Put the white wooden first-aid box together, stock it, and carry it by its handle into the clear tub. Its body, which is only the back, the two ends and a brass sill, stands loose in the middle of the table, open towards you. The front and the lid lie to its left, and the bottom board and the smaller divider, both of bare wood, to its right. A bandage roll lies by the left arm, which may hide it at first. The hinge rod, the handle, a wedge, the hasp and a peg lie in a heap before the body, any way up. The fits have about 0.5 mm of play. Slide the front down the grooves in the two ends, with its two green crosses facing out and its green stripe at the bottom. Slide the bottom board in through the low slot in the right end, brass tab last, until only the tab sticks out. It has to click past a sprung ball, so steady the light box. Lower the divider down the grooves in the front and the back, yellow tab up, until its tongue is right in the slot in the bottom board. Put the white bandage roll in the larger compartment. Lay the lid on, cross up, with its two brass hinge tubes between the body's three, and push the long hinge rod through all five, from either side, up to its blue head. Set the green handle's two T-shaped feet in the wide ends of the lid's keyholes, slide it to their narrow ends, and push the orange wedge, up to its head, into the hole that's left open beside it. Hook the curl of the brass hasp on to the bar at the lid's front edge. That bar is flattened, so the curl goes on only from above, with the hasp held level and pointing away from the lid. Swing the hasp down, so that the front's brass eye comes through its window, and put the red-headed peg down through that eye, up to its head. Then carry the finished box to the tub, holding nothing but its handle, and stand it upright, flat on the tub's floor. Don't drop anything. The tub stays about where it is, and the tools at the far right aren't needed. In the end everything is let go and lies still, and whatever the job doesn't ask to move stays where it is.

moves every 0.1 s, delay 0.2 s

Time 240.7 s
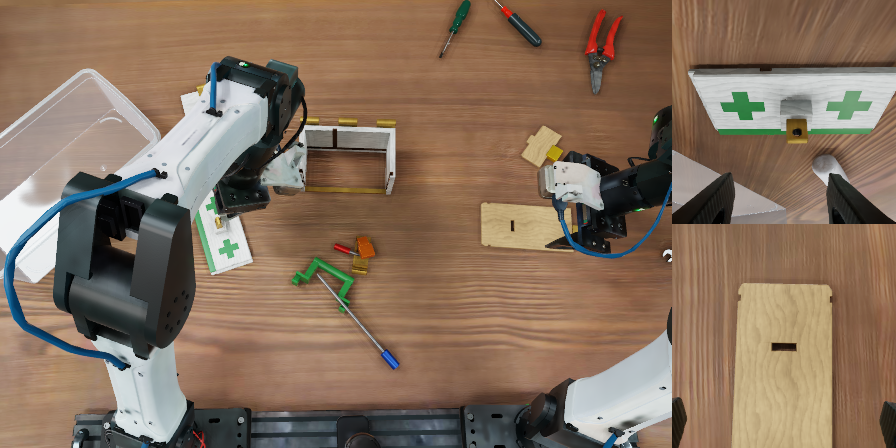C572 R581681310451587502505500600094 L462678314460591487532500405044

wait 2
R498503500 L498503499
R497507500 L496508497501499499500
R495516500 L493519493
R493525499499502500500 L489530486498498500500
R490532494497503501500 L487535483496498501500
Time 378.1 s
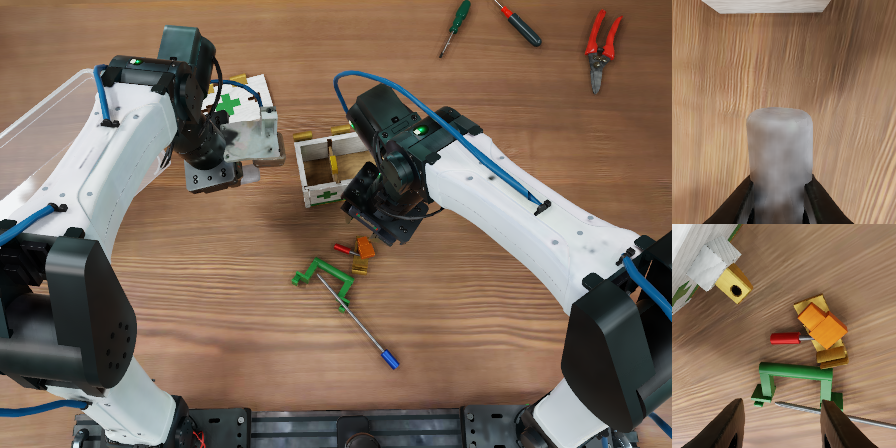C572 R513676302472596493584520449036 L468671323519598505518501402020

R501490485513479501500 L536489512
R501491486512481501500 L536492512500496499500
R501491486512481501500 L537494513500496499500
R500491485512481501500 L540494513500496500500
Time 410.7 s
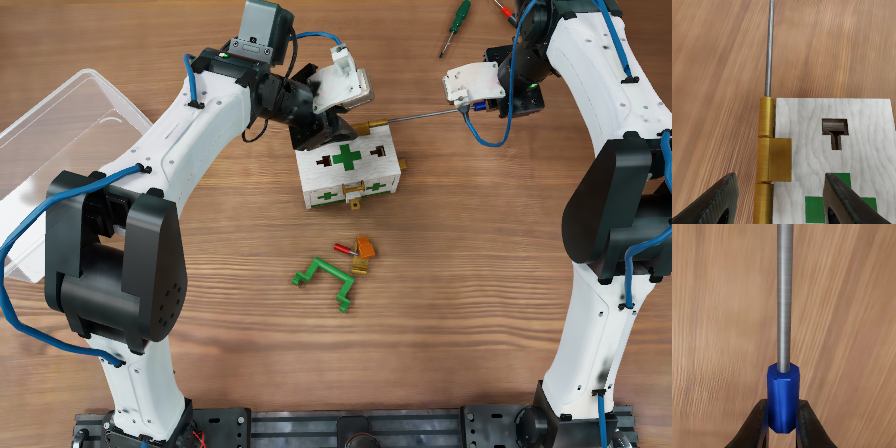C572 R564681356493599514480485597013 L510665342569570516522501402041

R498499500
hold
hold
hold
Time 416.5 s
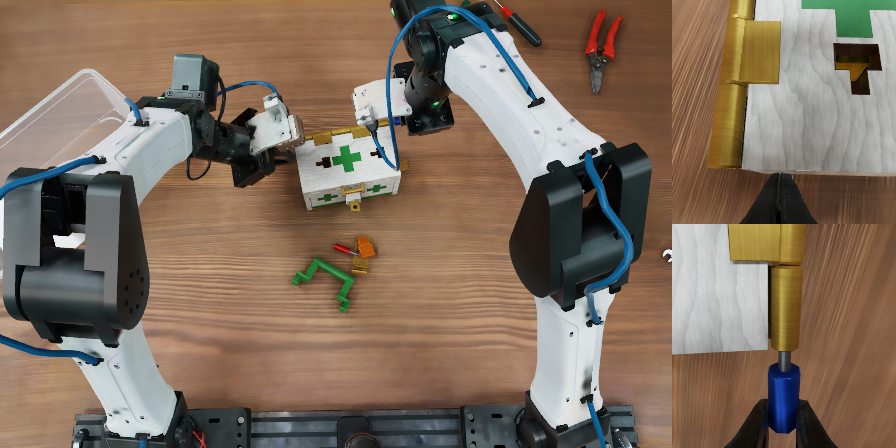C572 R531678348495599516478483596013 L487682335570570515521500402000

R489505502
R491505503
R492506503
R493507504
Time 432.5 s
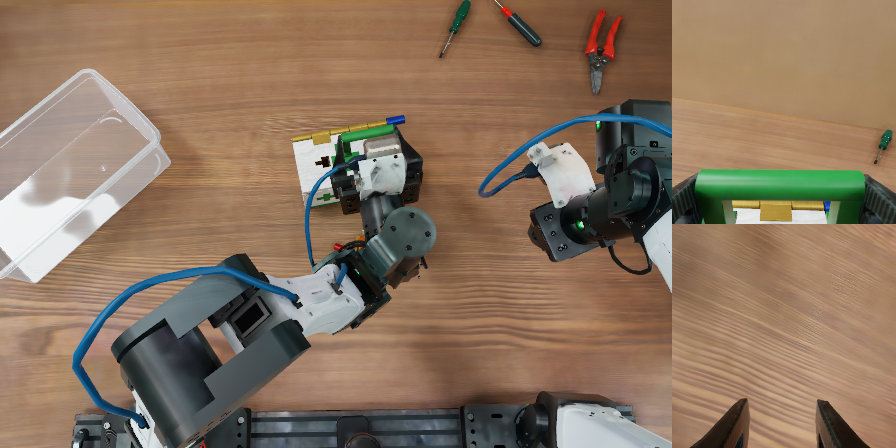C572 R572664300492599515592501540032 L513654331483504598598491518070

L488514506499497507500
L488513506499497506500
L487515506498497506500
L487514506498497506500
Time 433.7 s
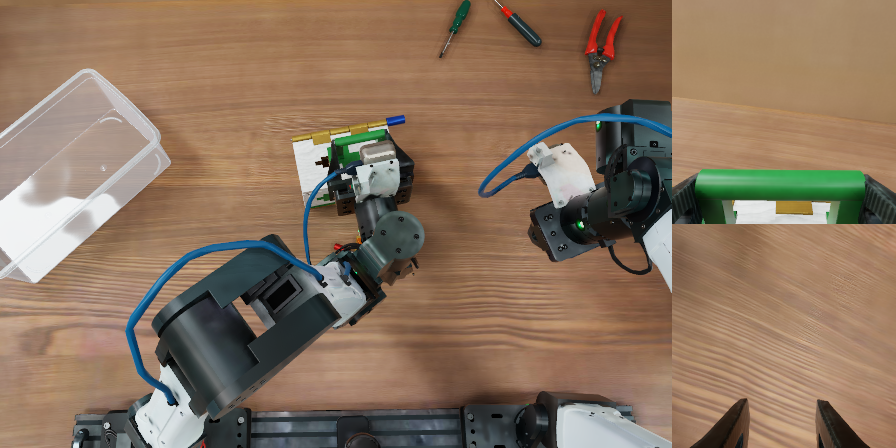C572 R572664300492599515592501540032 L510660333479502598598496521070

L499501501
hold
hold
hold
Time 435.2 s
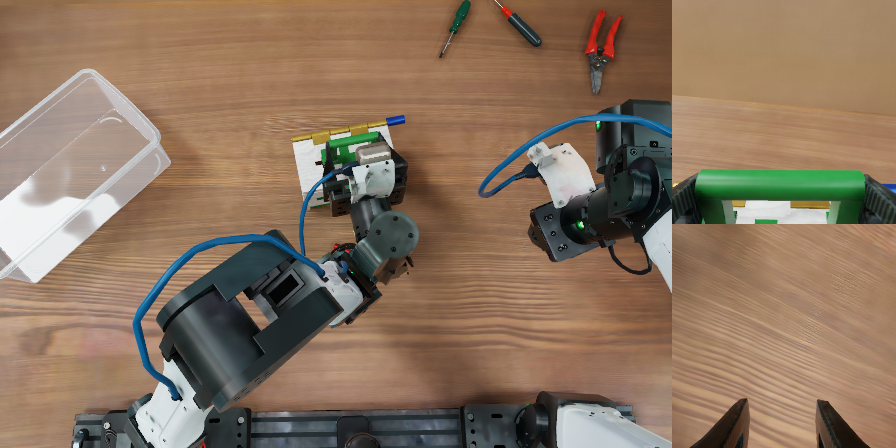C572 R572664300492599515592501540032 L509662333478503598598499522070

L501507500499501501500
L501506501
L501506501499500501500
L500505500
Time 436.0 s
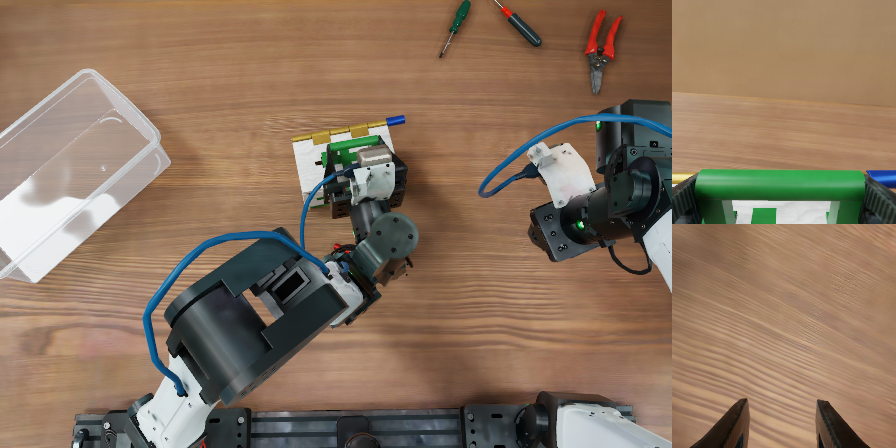C572 R572664300492599515592501540032 L509665333479504598598501521070

hold
L500502500
L500502500
L500502500500500499500
L500502500
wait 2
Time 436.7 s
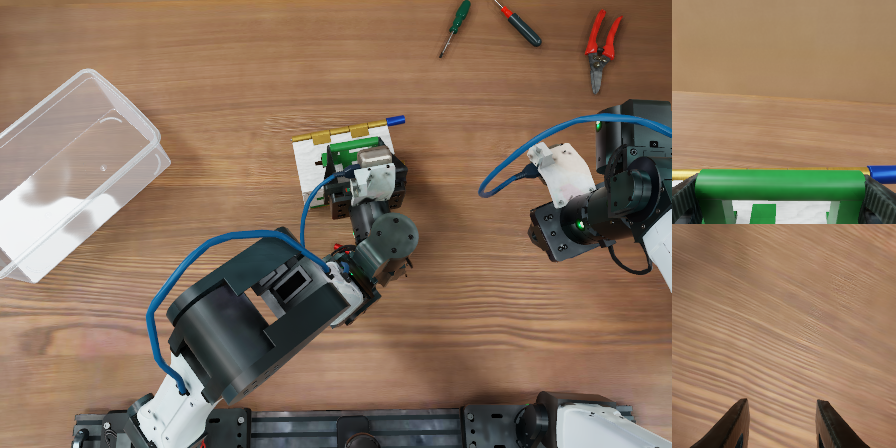C572 R572664300492599515592501540032 L509665333479504598598502521070

L500499500500500498517
L500499500500500498517
L500499500501500497510
L500498500
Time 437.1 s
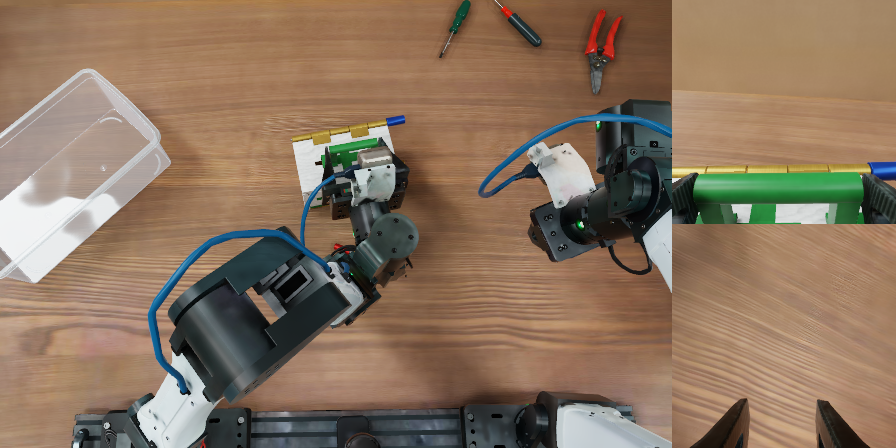C572 R572664300492599515592501540032 L509666333479505598598502521085

L500498500
hold
L498499500
L496499499
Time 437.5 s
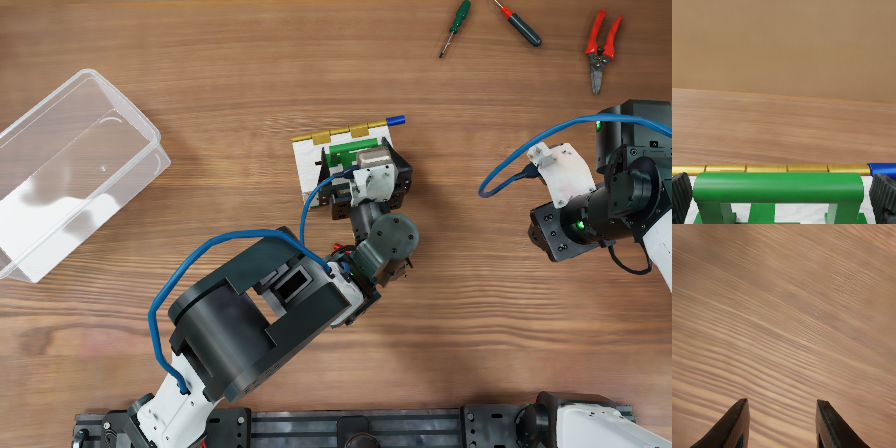C572 R572664300492599515592501540032 L509666333479505598598500521086

L493500499
L490500498
L493499499
L493497498
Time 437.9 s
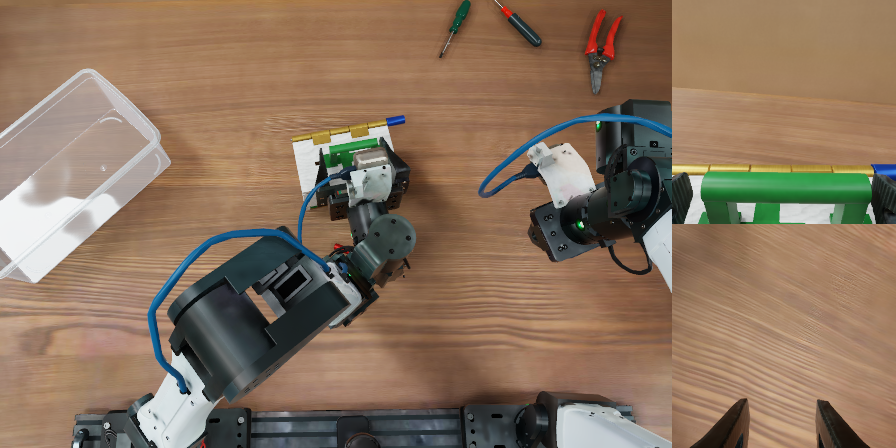C572 R572664300492599515592501540032 L507667333478504598598500522086

L493495498
L494495498
L495493499
L495491499
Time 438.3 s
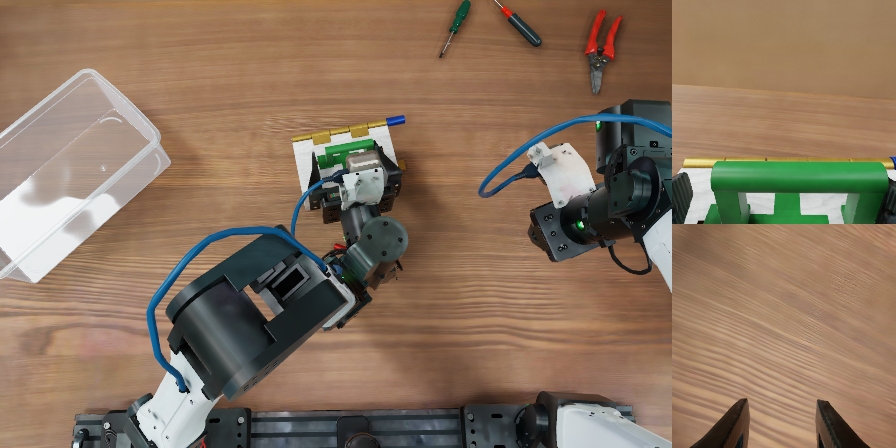C572 R572664300492599515592501540032 L505668332478505597597501522086

L496491499
L497490500
L498490500
L498490500
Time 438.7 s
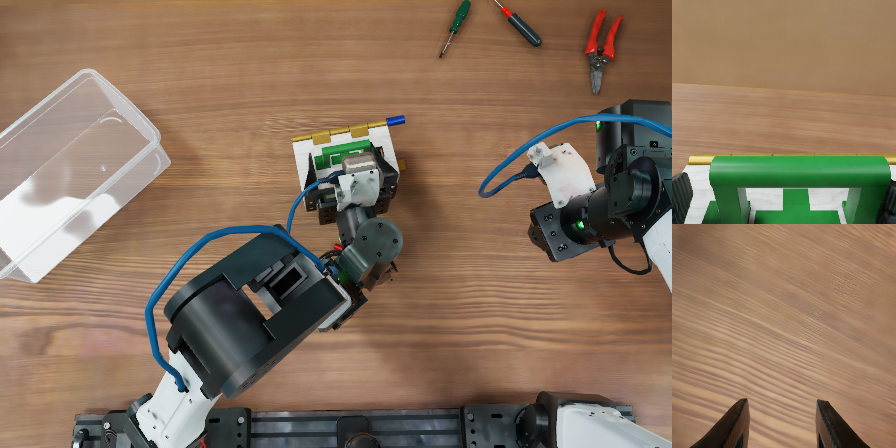C572 R572664300492599515592501540032 L505668332479505598598501521086

L498490500
L498490500
L498491500
L498494500
L499497500
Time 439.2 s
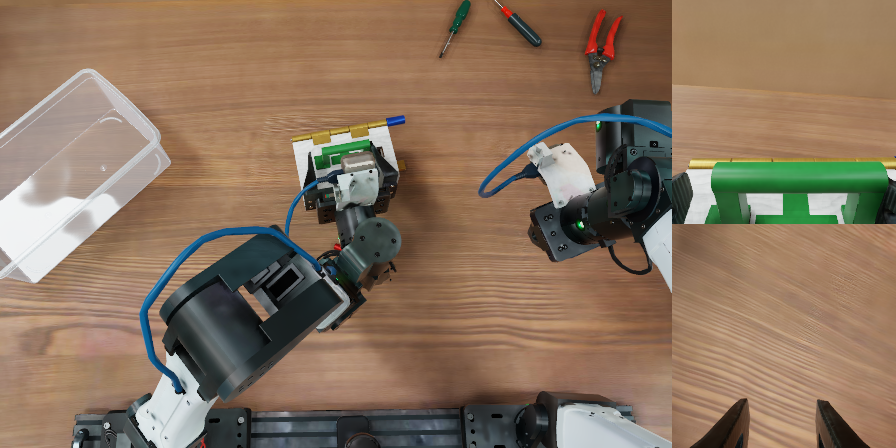C572 R572664300492599515592501540032 L504667332480505598598500520086

L499498500
L498498500
L499498500
L499498500
hold
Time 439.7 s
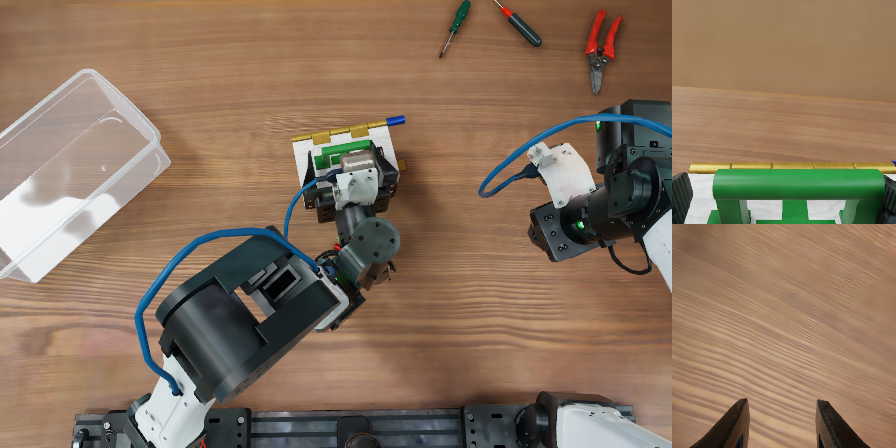C572 R572664300492599515592501540032 L504666332480505598598499520086

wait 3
L501499498
L503499497
L505497493
L507495489
R492503500 L508493484
R484505500501500501500 L509493480
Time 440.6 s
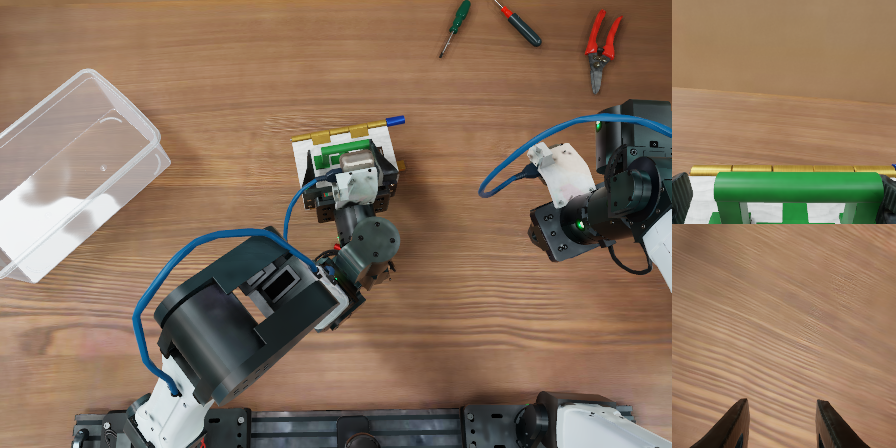C572 R572664300492599515592501540032 L504665332479504598598499521086

R472510499501502503500 L507497480497502502500
R462512501503503504500 L506501483496503502500
R464511500503504504500 L506503488497503500500
R463512499502506505500 L502505489495504499500
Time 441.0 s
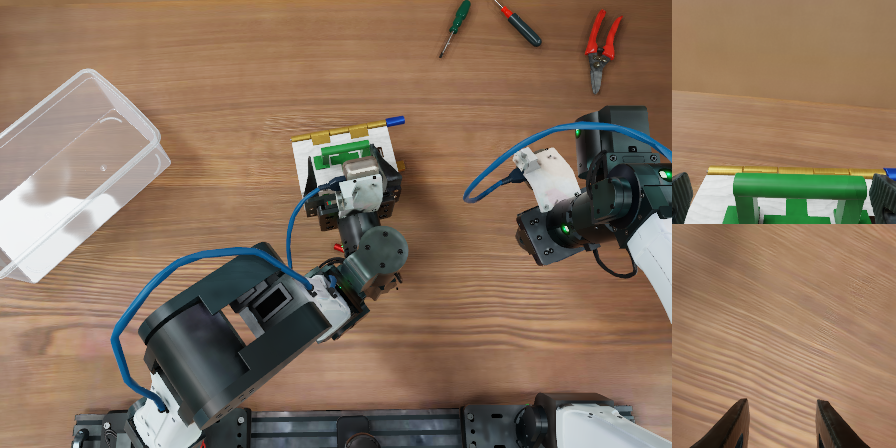C572 R565667299491598516591502541032 L504661327477504597597501523086

R462512500503507505500 L496508489491506500500
R458513500503506506500 L493505489490506498500
R458514499502507506500 L491503490489508495500
R458514498501507506500 L488505490487509494500
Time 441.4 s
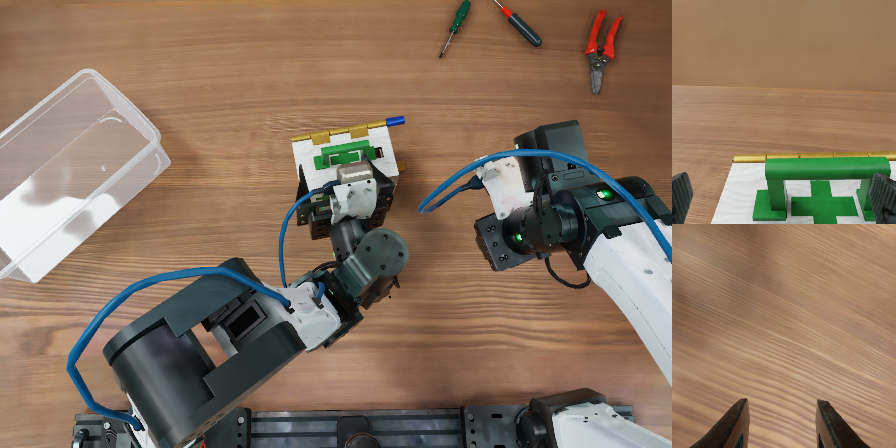C572 R552671299487597519591505540032 L500661323476511596597508523086

R459516498501507505500 L486507490485509494500
R459519498500508504500 L488507490485510494500
R460521497499508504500 L489508489484510494500
R460520497499508504500 L489510488483510494500
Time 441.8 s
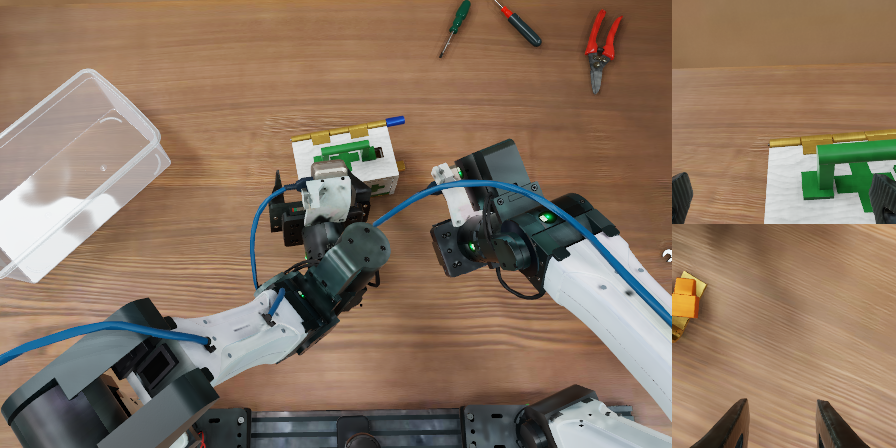C572 R538674299481595524592509538032 L492660320480526595598511517086

R461520497500508504500 L488510487482510494500
R460520497500507504500 L487511486480510495500
R467519497499507503500 L491511487482510495500
R474517497499506502500 L489510486480511495500
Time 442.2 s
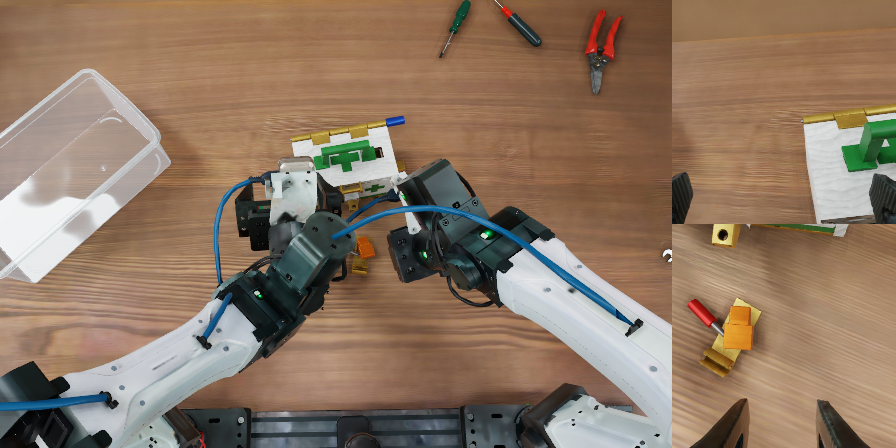C572 R524679299476594526593513535032 L482659316485543589599513511086

R479513499500506501500 L484510484477512496500
R486509500500504500500 L481505484476513496500
R492507500500503500500 L485499486477515495500
R495503502 L488495488477516494500
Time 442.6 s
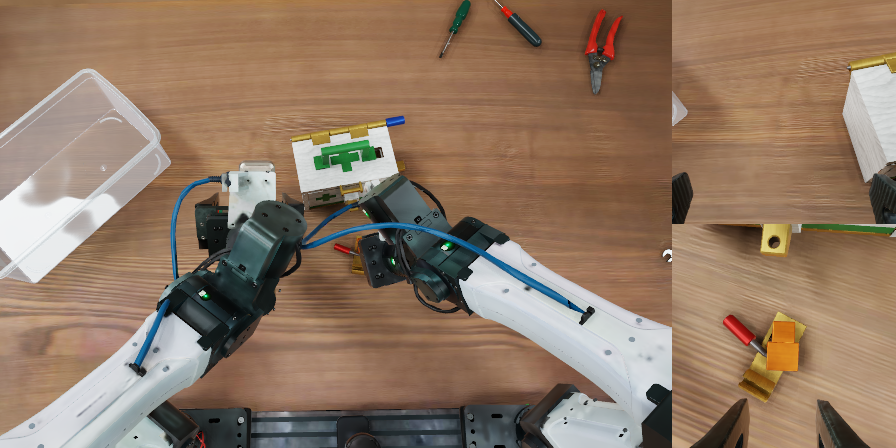C572 R517683298476593526594515532032 L470663310487563576599515505086

R495503502 L488495487477517494500
R496503501 L488495487477517494500
R496503501 L487494487477518495500
R497503500 L488493489479518495500
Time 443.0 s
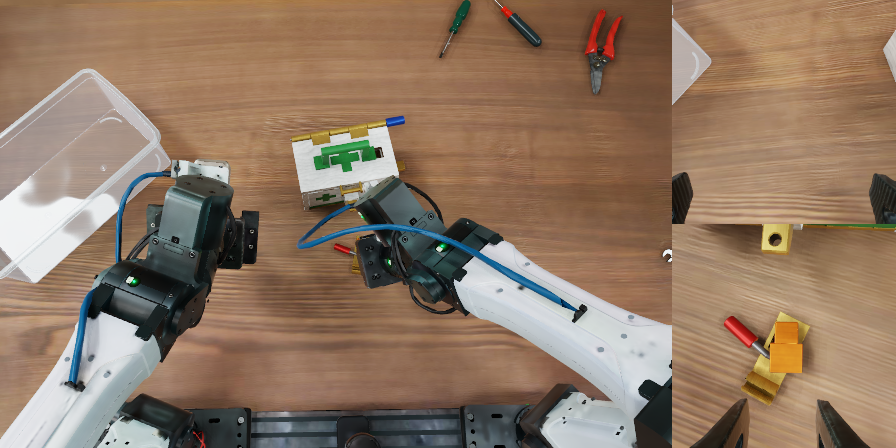C572 R516683298475593527594516530032 L458663303492582556599513496086

R498502500 L489495492481517495500
L495497496485515495500
L497497498488514495500
L498497498489512495500
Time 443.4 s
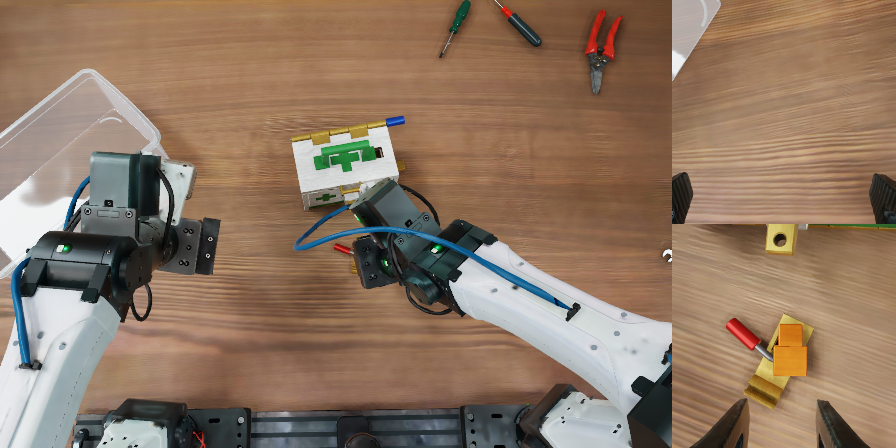C572 R516684298476593527594515530032 L448662298496593537598510485086

L498498499490510495500
L500498501492508495500
L501498502493507495500
L503498502495506495500
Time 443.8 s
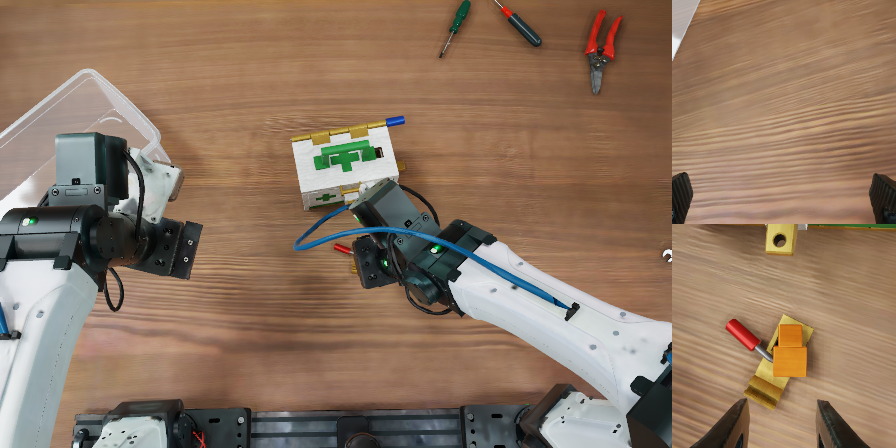C572 R516684298476593527594515530032 L444662296499596526597507478086

L503498503495506496500
L503498501495505496500
L501499502494505496500
L502499502495504495500
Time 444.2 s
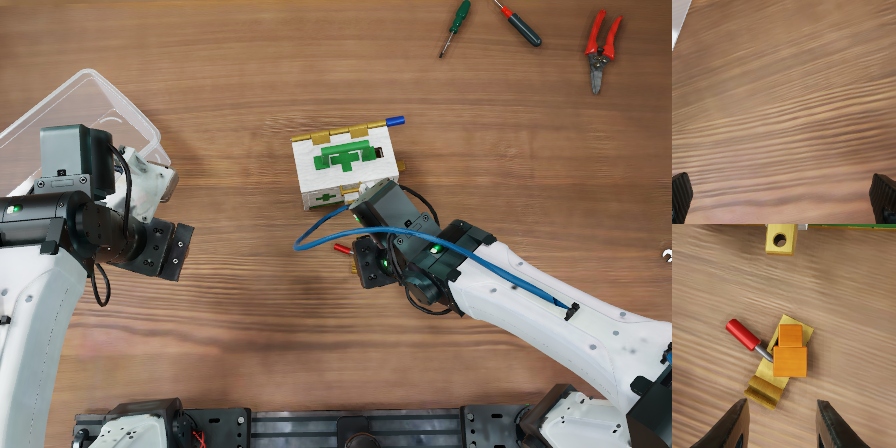C572 R516684298476593527594515530032 L442661295499598522596506474086

L505499504497503495500
L508499505498503495500
L509499505498503495500
L509499505498502495500
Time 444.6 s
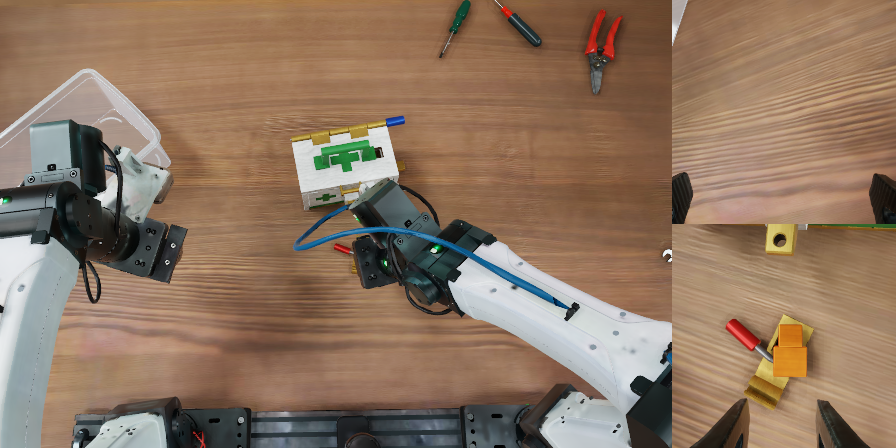C572 R516684298476593527594515530032 L441661294499598519596506473086

L509499505498502495500
L508500504499502496500
L506500502499501497500
L503500501
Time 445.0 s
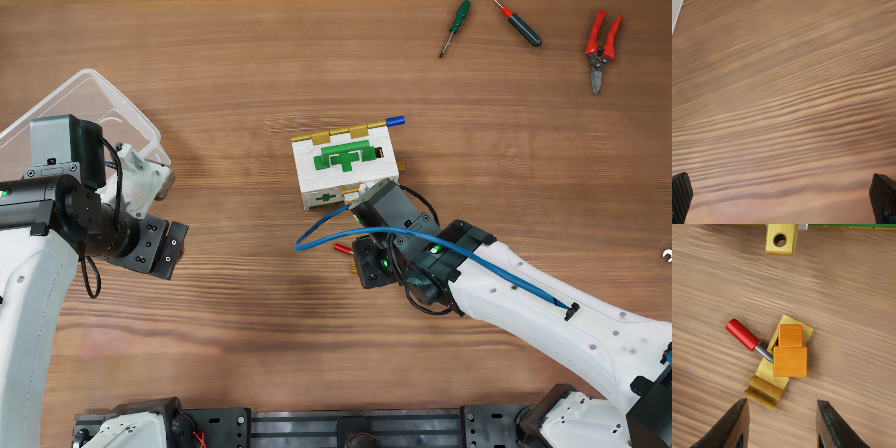C572 R516684298476593527594515530032 L442661295502598518596503472086

hold
hold
hold
hold
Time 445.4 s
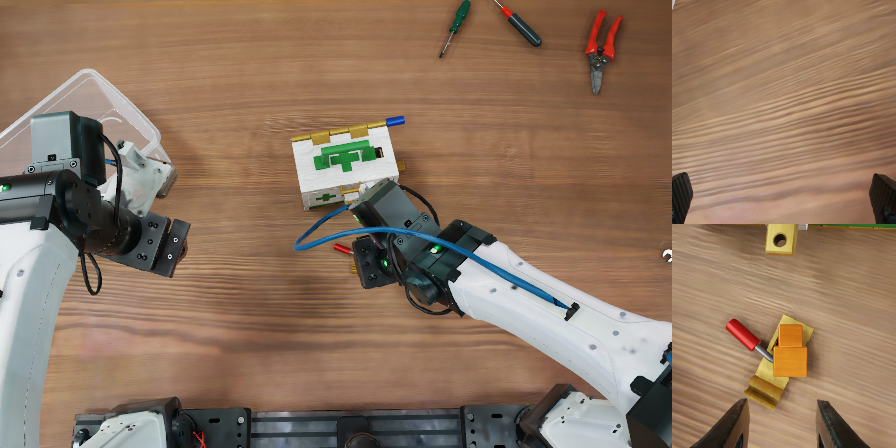C572 R516684298476593527594515530032 L443661295504598517596501471086

R500502502498500498500
R501505504495500497500
R499510507492499495500
R498512507490499494500
R498515507492499496500
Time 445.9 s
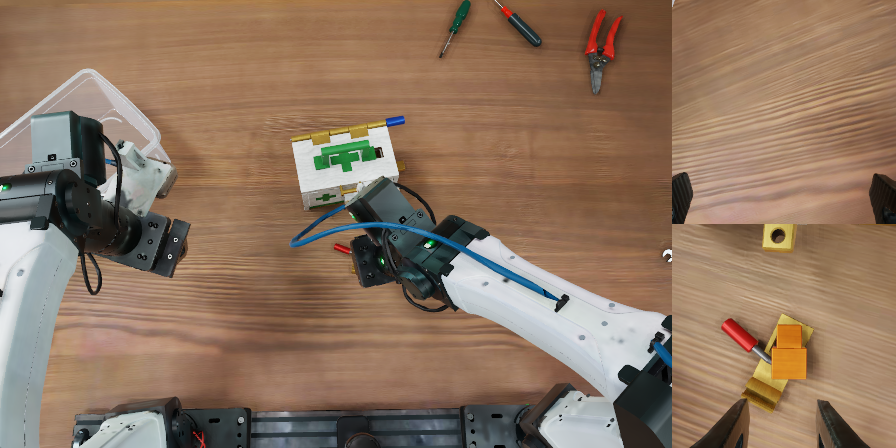C572 R515686298480595523595513530032 L443661295504598517596501471086

R499515507495499498500
R500514505497499500500
R499511506
R500508505
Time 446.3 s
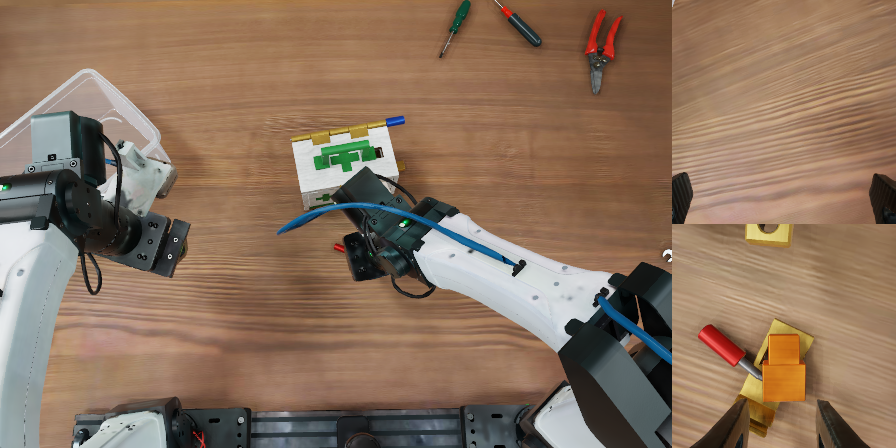C572 R515693299486598517595509530032 L443661295504598517596501471086

R501507503
R503506501
R504506500
R504504500
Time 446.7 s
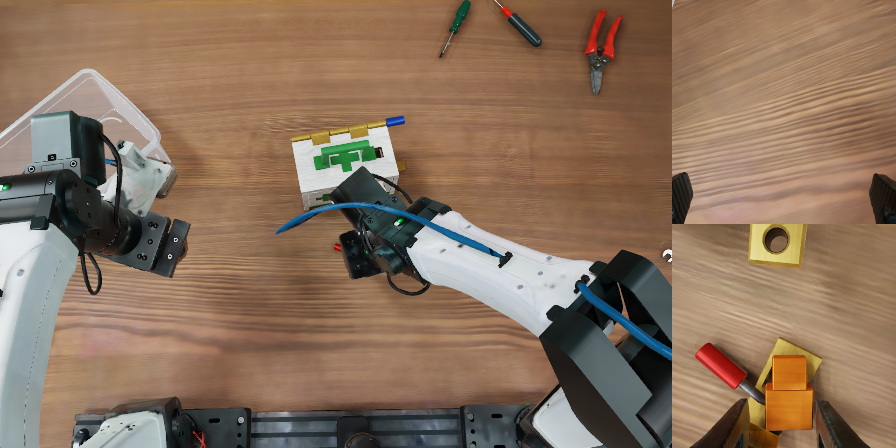C572 R514694301484597517595510530032 L443661295504598517596501471086

R505504500
R505504499
R505503499
R504503499
R504503499
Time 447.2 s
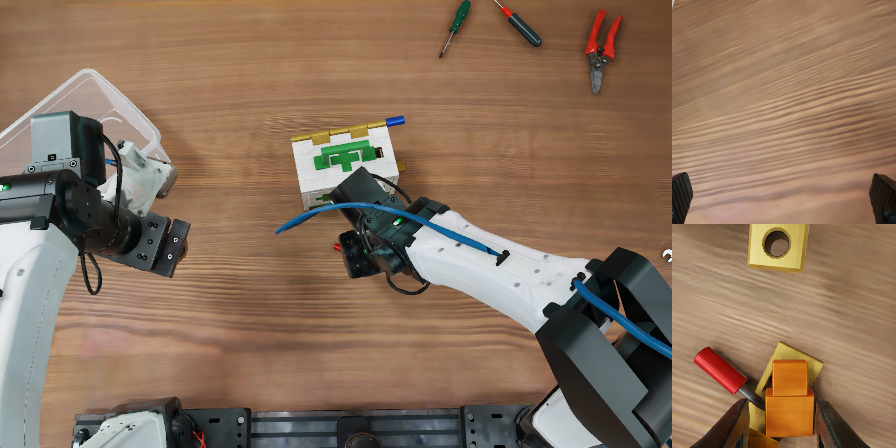C572 R514695301484597518595510530032 L443661295504598517596501471086

R503503498
R502503498
R502502498499500499494
R502502498499500499494
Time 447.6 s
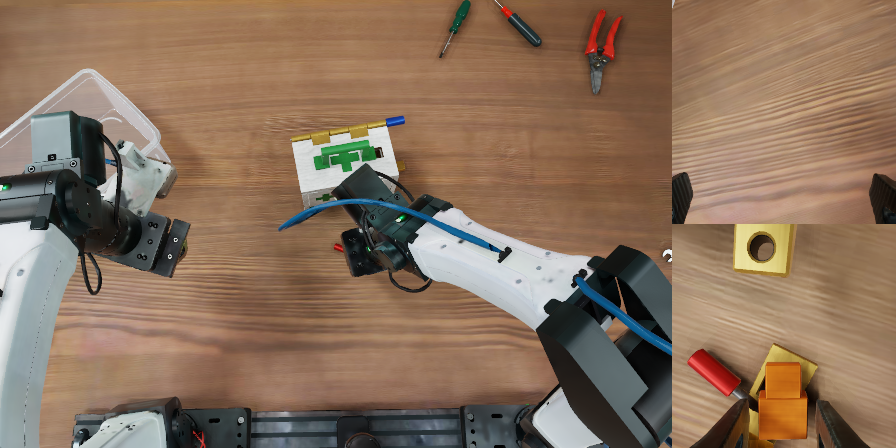C572 R514695301483597517595511530032 L443661295504598517596501471086

R502501498500500499488
R502501498500500499488
R501500499500500500488
R501500499500500500489
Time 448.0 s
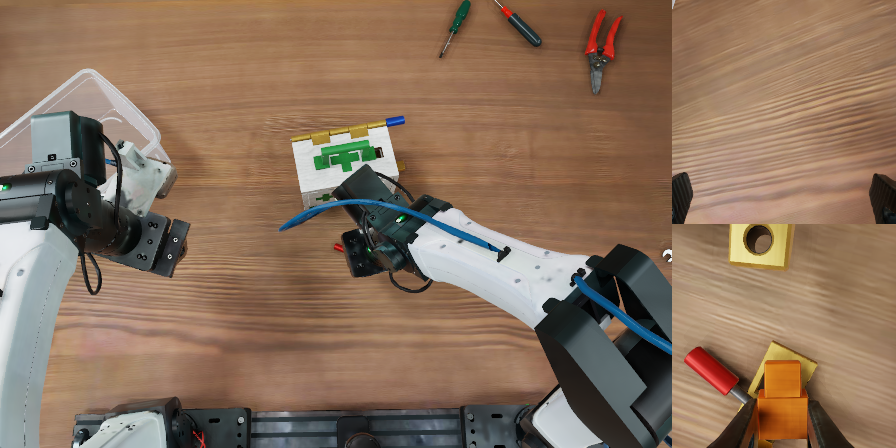C572 R514695301484597516595511530021 L442661295504598517596501471086

R501500499500500500494
R501500499500500500494
R501496499500500500494
R501493499500500500504
